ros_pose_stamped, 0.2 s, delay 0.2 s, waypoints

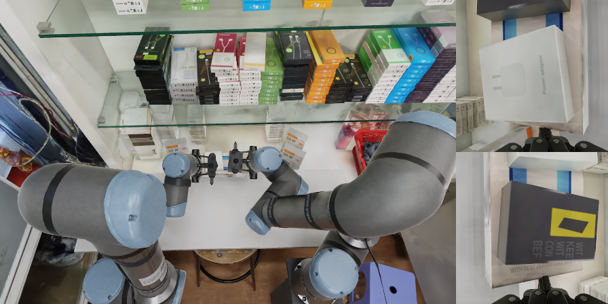R 439 -121 183, 47 10 -88, 88 -4 47, 0. L 435 79 179, 48 -14 -87, -87 4 -48, 0. Camera -114 -28 1127, 54 -1 -84, -3 -100 -1
right_pose: {position: {x: 0.4388, y: -0.1215, z: 0.1832}, orientation: {x: 0.690, y: 0.680, z: 0.207, w: 0.135}}
right_gripper: {position: 0.0000}
left_pose: {position: {x: 0.4348, y: 0.0790, z: 0.1794}, orientation: {x: -0.657, y: 0.709, z: -0.220, w: 0.131}}
left_gripper: {position: 0.0000}

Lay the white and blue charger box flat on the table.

right_pose: {position: {x: 0.4028, y: -0.1136, z: 0.1818}, orientation: {x: 0.690, y: 0.680, z: 0.210, w: 0.132}}
left_pose: {position: {x: 0.3983, y: 0.0821, z: 0.1787}, orientation: {x: -0.656, y: 0.710, z: -0.221, w: 0.130}}
